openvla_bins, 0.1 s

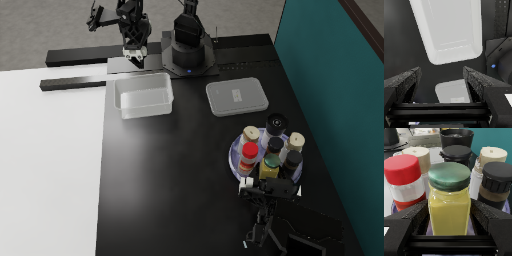R 211 109 839, 16 -71 68, 99 13 -10, 50. L -147 -204 885, 0 59 81, 4 -81 59, 58. Camera 815, 0 -59 -81

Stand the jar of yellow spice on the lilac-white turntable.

127 128 126 128 128 128 221 128 128 128 128 128 128 255
